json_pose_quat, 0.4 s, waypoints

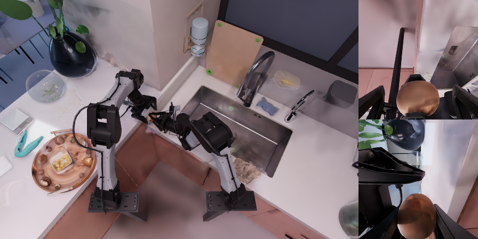R 375 100 90, 47 88 -7, -2 -7 -100, 37. L 382 110 95, -17 -39 -91, 88 -48 4, 81. Camera -135 -20 968, 49 -1 -87, -1 -100 1
{"right": {"position": [0.375, 0.100, 0.090], "rotation": [0.659, -0.712, 0.171, -0.171], "gripper": 0.037}, "left": {"position": [0.382, 0.110, 0.095], "rotation": [0.127, 0.842, 0.494, -0.174], "gripper": 0.081}}

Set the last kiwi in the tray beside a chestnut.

{"right": {"position": [0.378, 0.105, 0.106], "rotation": [0.675, -0.696, 0.154, -0.190], "gripper": 0.032}, "left": {"position": [0.380, 0.105, 0.105], "rotation": [0.131, 0.840, 0.498, -0.171], "gripper": 0.082}}
